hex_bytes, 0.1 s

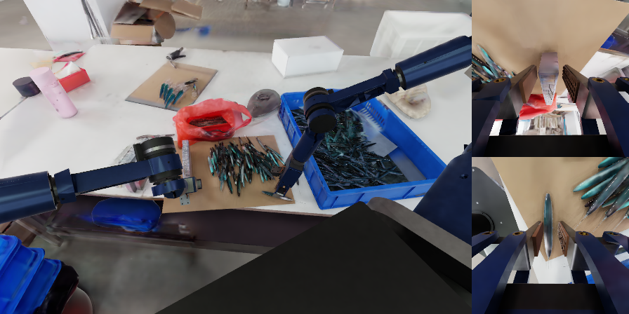R 145 652 428, -17 98 7, 33 -1 94, 22. L -164 625 430, -11 81 57, -98 0 -19, 38. Base. Head -27 48. Camera 683, 0 74 67, 100 0 0

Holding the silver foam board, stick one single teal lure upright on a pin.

7FE7FC82C800800800B6A80A7FD81380A8027FC909800800800800800
